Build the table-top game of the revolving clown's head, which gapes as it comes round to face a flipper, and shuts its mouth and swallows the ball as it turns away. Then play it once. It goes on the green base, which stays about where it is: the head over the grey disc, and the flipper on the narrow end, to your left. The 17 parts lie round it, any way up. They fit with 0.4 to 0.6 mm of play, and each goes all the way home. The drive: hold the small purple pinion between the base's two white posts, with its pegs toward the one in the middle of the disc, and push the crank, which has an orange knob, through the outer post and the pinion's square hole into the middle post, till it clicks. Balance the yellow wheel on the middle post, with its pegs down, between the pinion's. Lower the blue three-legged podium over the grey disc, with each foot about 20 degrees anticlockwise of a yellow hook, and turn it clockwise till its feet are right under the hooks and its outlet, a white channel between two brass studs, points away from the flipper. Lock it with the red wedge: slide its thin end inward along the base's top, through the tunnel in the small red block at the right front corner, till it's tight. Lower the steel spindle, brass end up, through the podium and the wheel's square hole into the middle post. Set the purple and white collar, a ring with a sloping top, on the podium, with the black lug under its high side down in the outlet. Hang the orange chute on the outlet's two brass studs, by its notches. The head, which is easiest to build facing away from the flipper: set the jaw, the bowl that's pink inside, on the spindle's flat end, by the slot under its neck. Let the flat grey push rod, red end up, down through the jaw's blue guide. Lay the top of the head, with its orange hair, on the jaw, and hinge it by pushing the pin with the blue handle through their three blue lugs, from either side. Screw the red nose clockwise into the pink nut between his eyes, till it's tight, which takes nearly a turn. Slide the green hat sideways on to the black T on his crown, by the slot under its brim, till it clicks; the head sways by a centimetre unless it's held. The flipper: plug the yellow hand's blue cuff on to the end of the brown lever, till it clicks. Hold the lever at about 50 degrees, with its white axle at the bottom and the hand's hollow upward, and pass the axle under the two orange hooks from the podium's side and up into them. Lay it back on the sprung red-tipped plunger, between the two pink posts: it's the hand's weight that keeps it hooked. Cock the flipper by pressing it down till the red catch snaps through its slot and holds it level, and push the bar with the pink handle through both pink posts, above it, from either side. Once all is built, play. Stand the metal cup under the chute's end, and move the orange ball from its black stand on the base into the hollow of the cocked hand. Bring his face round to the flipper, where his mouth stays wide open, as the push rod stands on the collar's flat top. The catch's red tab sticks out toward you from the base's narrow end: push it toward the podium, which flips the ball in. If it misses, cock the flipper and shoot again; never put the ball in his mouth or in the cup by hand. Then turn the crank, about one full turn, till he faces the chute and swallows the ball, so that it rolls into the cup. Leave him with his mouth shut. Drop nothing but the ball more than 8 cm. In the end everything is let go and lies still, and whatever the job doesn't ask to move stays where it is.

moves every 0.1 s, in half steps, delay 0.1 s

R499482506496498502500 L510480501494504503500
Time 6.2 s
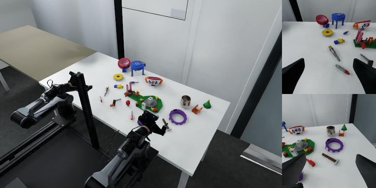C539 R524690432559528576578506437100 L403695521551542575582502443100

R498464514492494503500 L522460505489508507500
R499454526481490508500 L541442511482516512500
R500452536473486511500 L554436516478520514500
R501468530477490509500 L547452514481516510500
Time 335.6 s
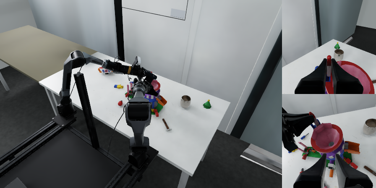C539 R512676485529561574582524448016 L517674520597525506506499400008

L498536504
L497532506
L495528505
L495526505
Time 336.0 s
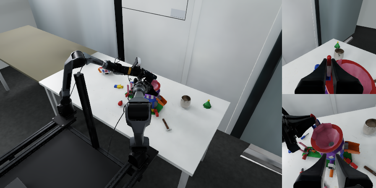C539 R512676485529561574582524448016 L517675520597525506506499400008

L496524504
L495524505
L495524505
L498520504
L498516502
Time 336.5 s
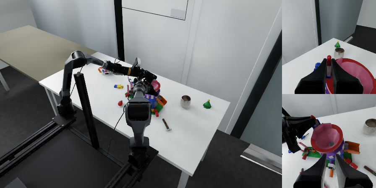C539 R512676485529561574582524448016 L516677521596526506507499400008

L500506502
hold
hold
hold
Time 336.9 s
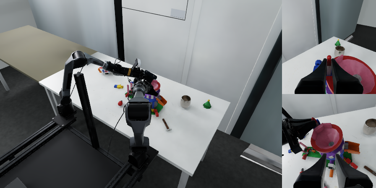C539 R512676485529561574582524448016 L516678521596527506507498400008

L500498500500500498514
L500498500500500498512
L500500500500500500507
hold
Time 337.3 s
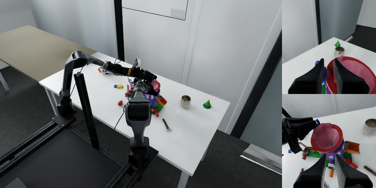C539 R512676485529561574582524448016 L516678521596526506507498400019

hold
hold
L486500498
L476498499
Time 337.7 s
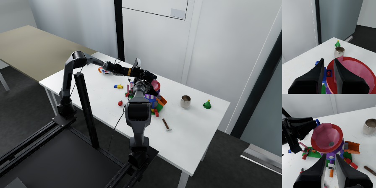C539 R512676485529561574582524448016 L516678521596526506507498400019

L470492497
L478486497
L482482496
L483484494
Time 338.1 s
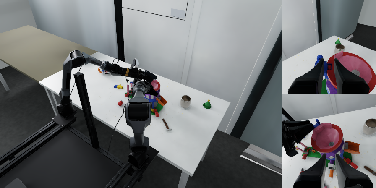C539 R512676485529561574582524448016 L512679521596528507508498400019

L481484494
L481484494
L481484494
L485486494
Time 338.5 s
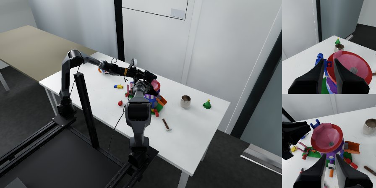C539 R512676485529561574582524448016 L509678521596528507508498400019

L493488495
L496488496
L496488496
L498488496
L498490496
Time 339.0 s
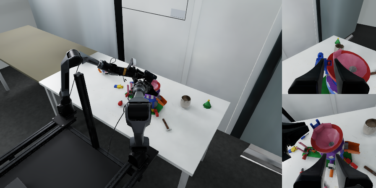C539 R512676485529561574582524448016 L508677521596527506507498400019

L498492496
L498494498
hold
hold
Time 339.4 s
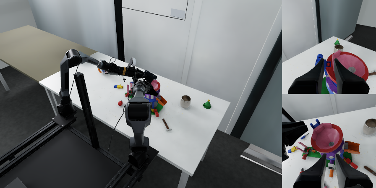C539 R512676485529561574582524448016 L508676520596526506507499400019

hold
hold
L481490506502498504500
L464480512503496506500
L455494537510486517500
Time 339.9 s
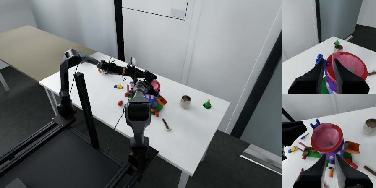C539 R512676485529561574582524448016 L506674520596527506507499400019

L455516557515480526500
L457536576518472532500
L458544582518470534500
L471532559513478526500
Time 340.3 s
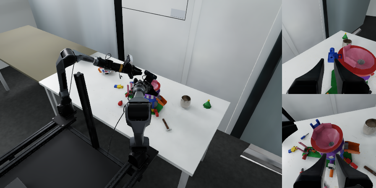C539 R512676485529561574582524448016 L499677530590539520518509402019

L471526561515480524500
L470522569517478524500
L477514556514482520500
L473516561516480522500
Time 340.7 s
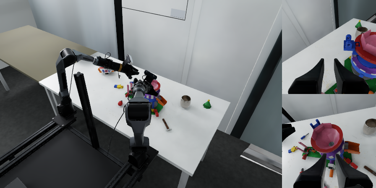C539 R512676485529561574582524448016 L493682539581548532526519405019

L468522569517476526500
L473520557514480522500
L467526563513478524540
L460528568515476528540
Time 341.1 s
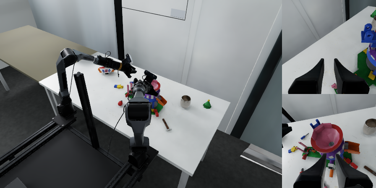C539 R512676485529561574582524448016 L489684548572554544533529410034

L467524557513482524536
L461526558513480526517
L457530561513476528506
L464524552509480523500
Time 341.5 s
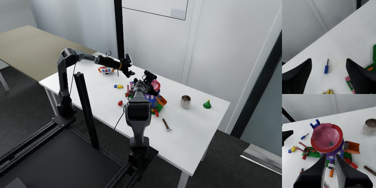C539 R512676485529561574582524448016 L482688556560559554537540416070

L455526555511478525500
L449528560513478530500
L458522549511482525500
L452526551513480528500
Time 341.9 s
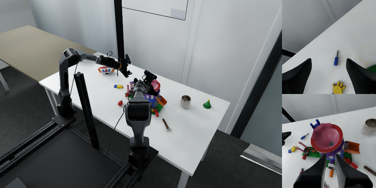C539 R512676485529561574582524448016 L475692564545563563540549423070

L445528554514478532500
L457522543511482525500
L448524546511480527500
L440526549512478532500
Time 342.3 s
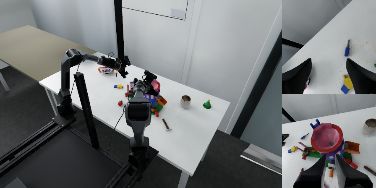C539 R512676485529561574582524448016 L468696570532564570538558428070

L451520541511482527500
L445522542510480531500
L439526543512480536500
L452518535511484527500
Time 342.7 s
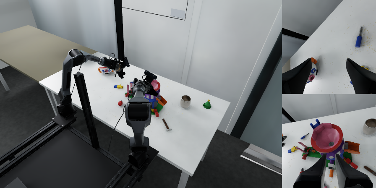C539 R512676485529561574582524448016 L459700576514565575535567435070

L443520536510482531500
L437522537512480536500
L425526542513478542500
L418526543513476544500
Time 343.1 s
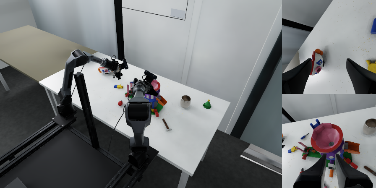C539 R512676485529561574582524448016 L450705581497562579529576442070

L416522545515476544500
L416518545515478546500
L442508531510484533500
L450506530509486527500
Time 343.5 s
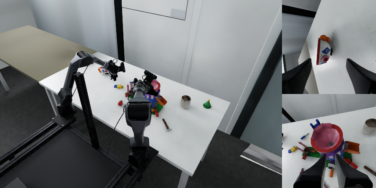C539 R512676485529561574582524448016 L437709587475554580517584448070

L456506533509488523500
L456508533509490523500
L458506531509490523500
L469500523508492517500
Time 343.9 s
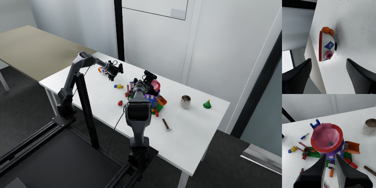C539 R512676485529561574582524448016 L431711592467549581511587451070

L478500520507494511500
L482500520505496509500
L484502520505496507500
L486502520503496506500
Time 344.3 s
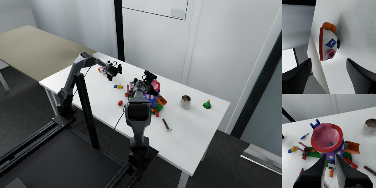C539 R512676485529561574582524448016 L428712594464547581508588453070

L488502519504496504500
L488504519504496504500
L490504517504498504500
L494502513
